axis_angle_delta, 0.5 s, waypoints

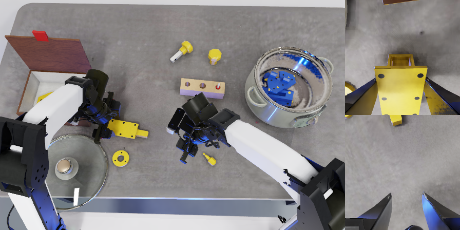R 282 -40 83, 14 33 -93, 90 -44 -2, 35. L 342 183 27, -4 -26 -97, 98 -17 0, 52. Camera 2 1 882, 41 0 -91, 1 -100 1

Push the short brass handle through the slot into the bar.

right position: -5.1 -9.2 -0.4; rotation: -0.34 0.13 -0.93 16.8; gripper: 3.6
left position: 0.0 0.0 0.0; gripper: 1.1
